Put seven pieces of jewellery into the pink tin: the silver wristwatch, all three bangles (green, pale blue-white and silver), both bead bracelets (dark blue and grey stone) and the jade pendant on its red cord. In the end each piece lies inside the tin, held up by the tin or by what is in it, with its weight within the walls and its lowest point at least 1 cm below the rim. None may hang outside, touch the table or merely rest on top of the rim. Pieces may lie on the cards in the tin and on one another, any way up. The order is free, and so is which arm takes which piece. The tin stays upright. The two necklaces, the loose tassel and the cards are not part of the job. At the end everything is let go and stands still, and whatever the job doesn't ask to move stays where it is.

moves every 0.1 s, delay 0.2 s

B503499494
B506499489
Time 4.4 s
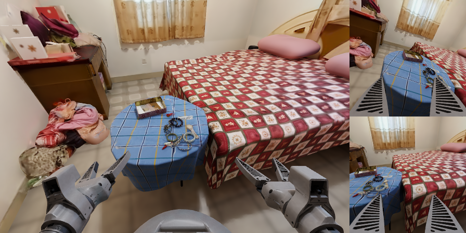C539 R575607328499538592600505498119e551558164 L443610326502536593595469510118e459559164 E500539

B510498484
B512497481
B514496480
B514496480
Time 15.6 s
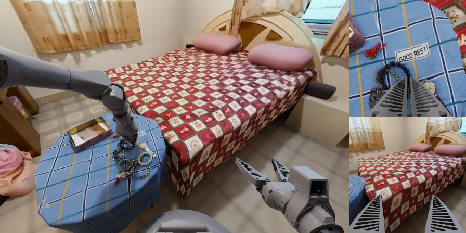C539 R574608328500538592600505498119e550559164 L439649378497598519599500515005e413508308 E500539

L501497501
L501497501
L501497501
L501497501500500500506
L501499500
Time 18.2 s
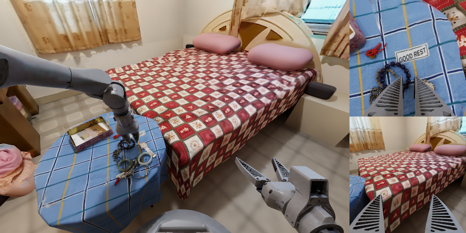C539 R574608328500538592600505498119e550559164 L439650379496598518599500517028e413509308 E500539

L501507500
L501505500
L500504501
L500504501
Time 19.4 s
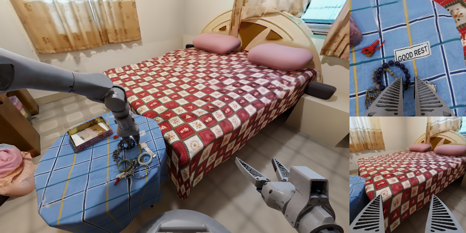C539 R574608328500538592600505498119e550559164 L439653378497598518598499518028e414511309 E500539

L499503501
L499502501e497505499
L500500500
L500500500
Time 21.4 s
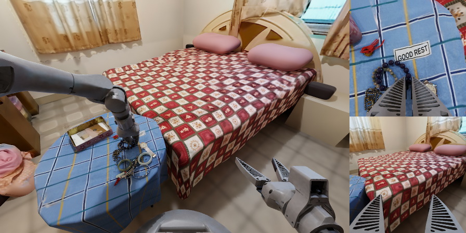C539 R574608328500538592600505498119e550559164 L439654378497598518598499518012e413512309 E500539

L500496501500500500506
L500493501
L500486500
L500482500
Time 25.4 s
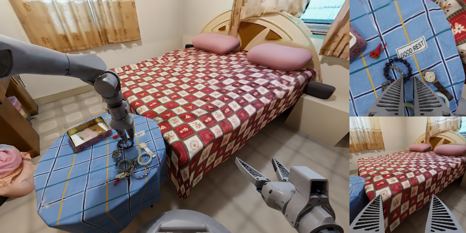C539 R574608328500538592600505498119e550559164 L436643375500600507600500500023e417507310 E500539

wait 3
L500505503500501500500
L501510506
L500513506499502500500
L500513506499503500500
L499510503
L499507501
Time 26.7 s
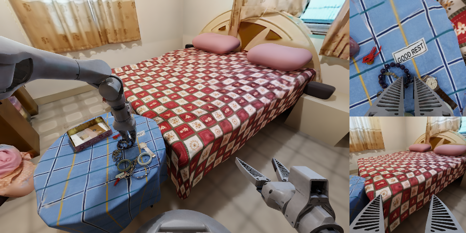C539 R574608328500538592600505498119e550559164 L437648378500600506600500498023e421511313 E500539

hold
L500504500
L500508500
L500510500
L500510501
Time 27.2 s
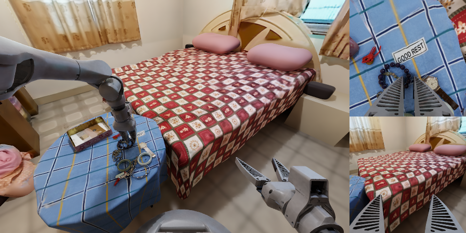C539 R574608328500538592600505498119e550559164 L437650378500600506600500498023e422512313 E500539

L500508501
L500506501
L500503501
hold
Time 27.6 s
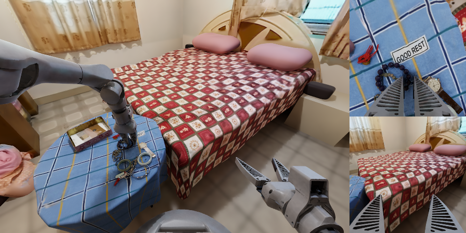C539 R574608328500538592600505498119e550559164 L437653378500600506600500498023e422514314 E500539

hold
hold
hold
L500501501
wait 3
L500507500
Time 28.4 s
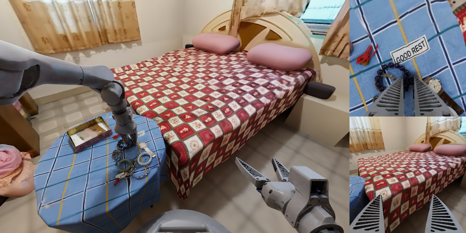C539 R574608328500538592600505498119e550559164 L437654378500600506600500498023e423515314 E500539

L500508500
L500505500
L500510499e501505501
L500509499500501500493
L500510499500500500493e500505501
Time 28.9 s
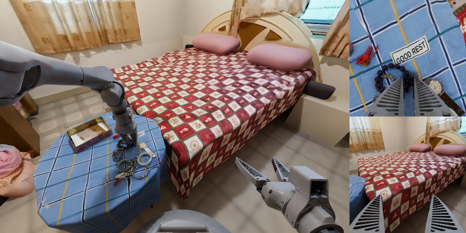C538 R574608328500538592600505498119e550559164 L437654379500600507600500498023e423515314 E500539

L500507498500500500487
L499505497500500500490
L499504496499500500492e501504502
L500500500500500500500 B500500500
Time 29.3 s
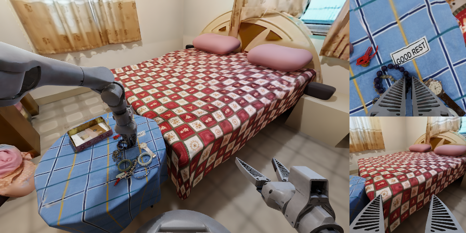C538 R574608329500538592600505498119e550559164 L437654380500600508600500497013e422515314 E500539

L500500500
L500500500500500500514
hold
L498500499500500500496
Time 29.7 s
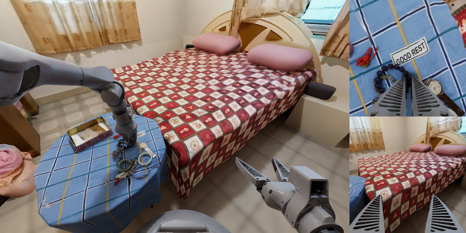C538 R574608328500538592600505498119e550559164 L437654380501600508600500497014e422515314 E500539

L498500499500500500489
L498500500500500500495
hold
hold
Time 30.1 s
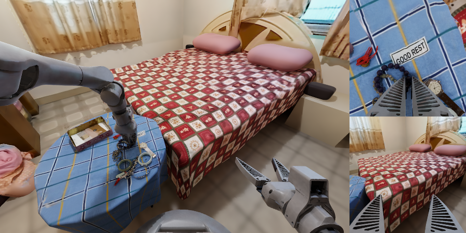C538 R574608328500538592600505498119e550559164 L437654380501600508600499497013e422515314 E500539

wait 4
L501501500499500500495
L501501500499500500495
L501502499500500500495
L502502498
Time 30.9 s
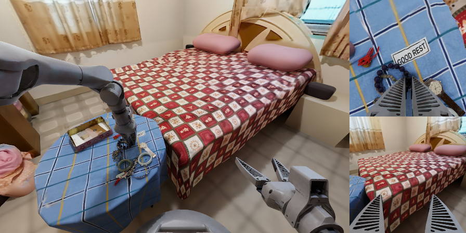C538 R574608328500538592600505498119e550559164 L436653380500600508600500497012e422515314 E500539

hold
L499498501
L499495501
L500492500
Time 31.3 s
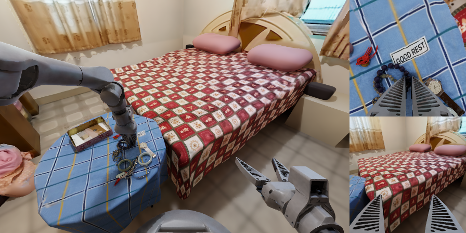C538 R574608328500538592600505498119e550559164 L437654379501600508600500497012e422514313 E500539

L500490500
L501488499
L501486499
L501491499
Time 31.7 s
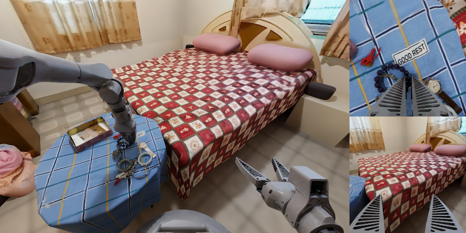C538 R574608328500538592600505498119e550559164 L436650380500600508600500497012e421512313 E500539

L501497500
hold
hold
hold
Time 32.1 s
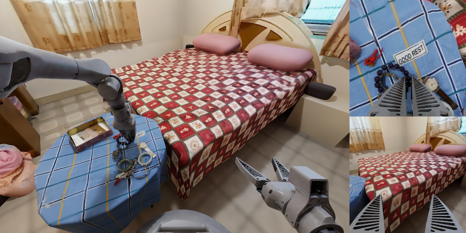C538 R574608328500538592600505498119e550559164 L437648380501600508600500497012e420510312 E500539

hold
L500491499
L499481500
L485473503502501500490
L472471506504502500490
L451480509506503500490
L439489511506503500490
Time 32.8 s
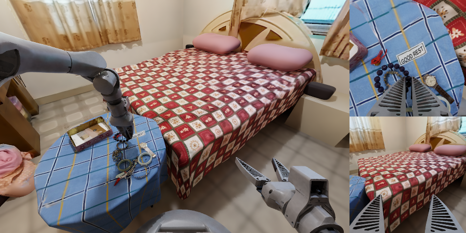C538 R574608328500538592600505498119e550559164 L431639380501599510600500495012e416507309 E500539

L432496511506503499490
L430498512507503499490
L429499511508502499490
L429499512508502499490
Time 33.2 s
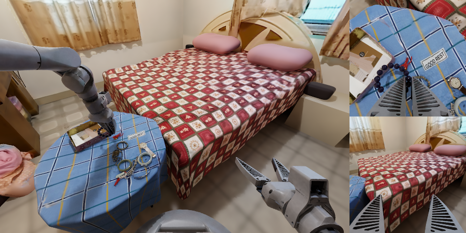C538 R574608328500538592600505498119e550559164 L405636385502598519599501489012e407506303 E500539

L434504512507502499490
L438508512506502499490
L453521508504502499490
L466530505503502500490
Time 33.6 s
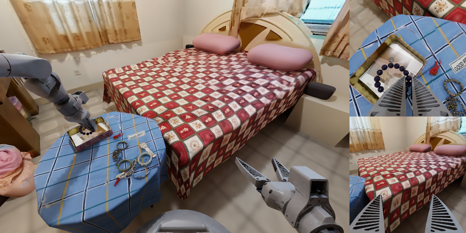C538 R574608328500538592600505498119e550559164 L379637390504596529599500485012e402510300 E500539

L483532501
L492528498
L499520499
L502514501
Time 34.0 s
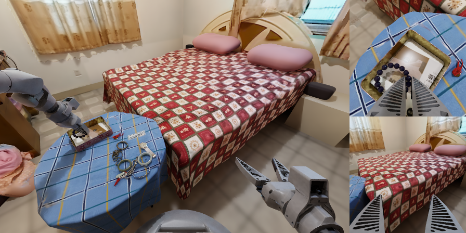C538 R574608328500538592600505498119e550559164 L369647392504595531599501484012e404519303 E500539

L503509501
L503506501
L503503502500500499516
L503502502501500499516
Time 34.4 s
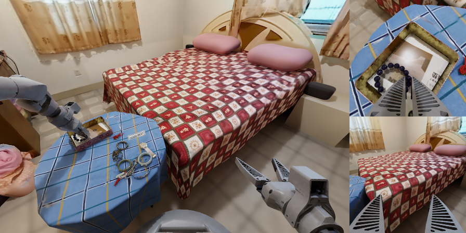C538 R574608328500538592600505498119e550559164 L369651391504595531599501484012e405523305 E500539

L503502502501500500514
L502501502
L503499503
L503499502
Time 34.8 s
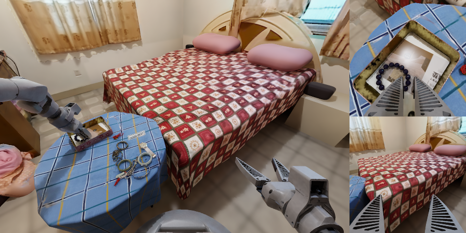C538 R574608328500538592600505498119e550559164 L369652391504595531599501484026e404523304 E500539

L502499502
Le503502503
hold
hold
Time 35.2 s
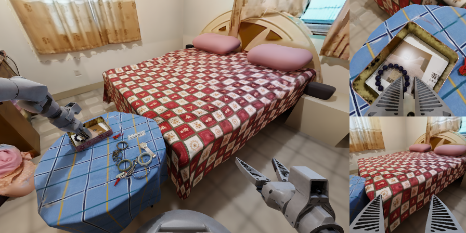C538 R574608328500538592600505498119e550559164 L370651391505595532599500484026e404523304 E500539

hold
L499502499
L499502499
L499501499
hold
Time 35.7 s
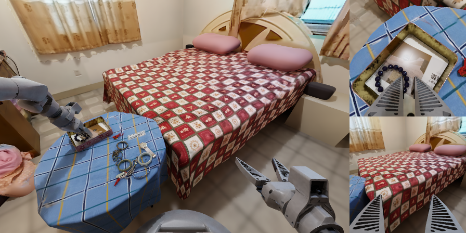C538 R574608328500538592600505498119e550559164 L370651392504595532599501484026e405522305 E500539

hold
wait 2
L501492500
L501483500
L501470498499502500500
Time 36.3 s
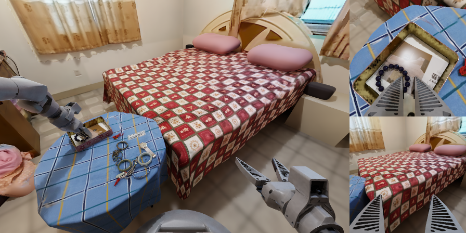C538 R574608328500538592600505498119e550559164 L370650392505595532599500484026e405520304 E500539

L502462496498504500500
L519469493499506500500
L532481488499508501500
L548490480498512501500
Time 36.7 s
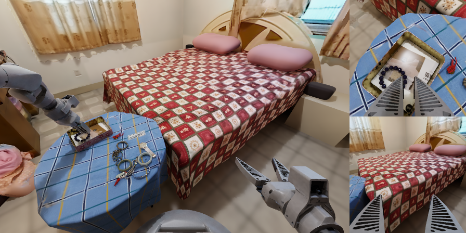C538 R574608328500538592600505498119e550559164 L374638390507595530598500479026e402512301 E500539

L557494477497514501500
L562497476496517501500
L562498475496519502500
L563499475497519503500
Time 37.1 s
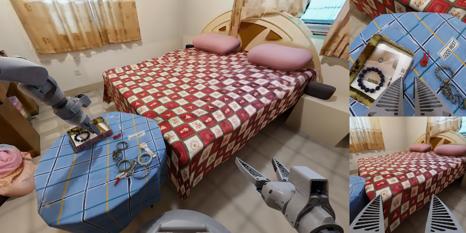C538 R574608328500538592600505498119e550559164 L396636382511596524592499460026e398503294 E500539

L563499475497520503500
L562499474496520503500
L562499474497519504500
L562499476498517504500
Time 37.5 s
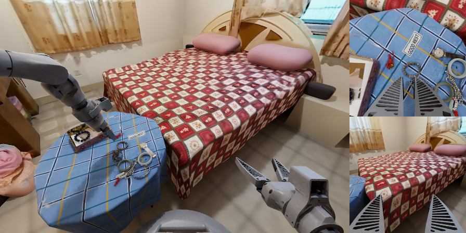C538 R574608328500538592600505498119e550559164 L422636371514598516578499437026e401498294 E500539

L563500475497516502500e524487515
L549508480498512502500e523493516
L537514486499509502500
L521519491499506502500
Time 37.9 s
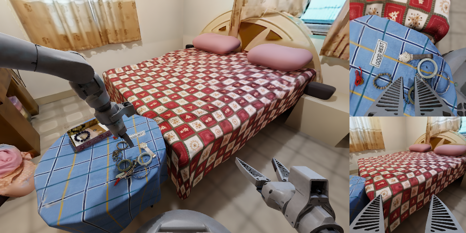C538 R574608328500538592600505498119e550559164 L445636363513599510563500422026e407495298 E500539

L510521495499504501500
L503514498
L499505502
L499501503
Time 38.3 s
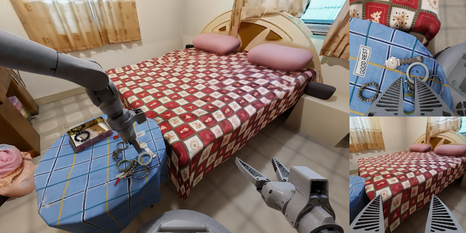C538 R574608328500538592600505498119e550559164 L451643359513599508559499419026e412496302 E500539

L499501502
L499501502
L499501502
hold
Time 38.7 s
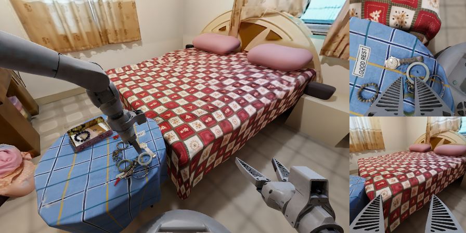C538 R574608328500538592600505498119e550559164 L451643360512599508559500419026e412496303 E500539

hold
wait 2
L505506503
L509513506
L507517504
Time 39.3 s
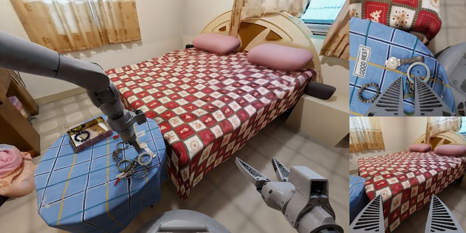C538 R574608328500538592600505498119e550559164 L451643361512599509558500419026e413497304 E500539

L505517500
L503514499
L502512499
L500510500
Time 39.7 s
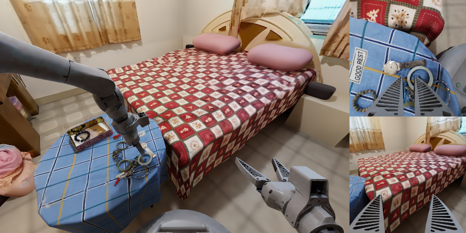C538 R574608328500538592600505498119e550559164 L453649362512599509558500419026e415500306 E500539

L500509500
L500508500500500500495
L499507500500500500495
L499504501500500500495
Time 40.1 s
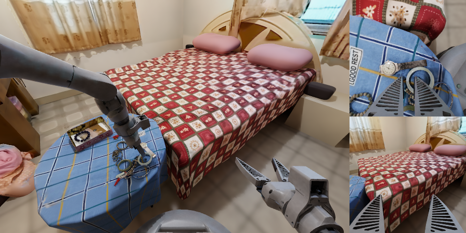C538 R574608328500538592600505498119e550559164 L454653362513599508558499419025e415503307 E500539

L499502500500500501495
L499501500500500501495
L499501499500500500495
L499501498500500500495
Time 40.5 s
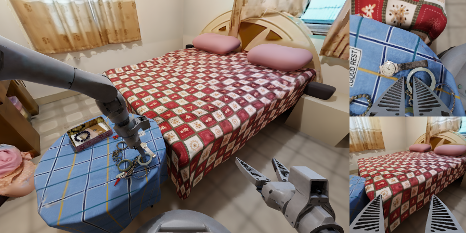C538 R574608328500538592600505498119e550559164 L454653362513599509558500419016e416503308 E500539

L499501499500500500495
L499501500500500500495
L499501500500500500495
L499501500500500500495
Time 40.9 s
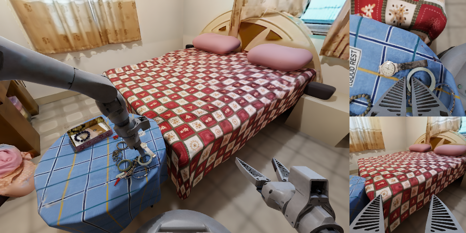C538 R574608328500538592600505498119e550559164 L454653362513599509558500419008e415503308 E500539

L499500500500500500495
L499500500500500500495
L500497500500500500507
L500493500
L500487500
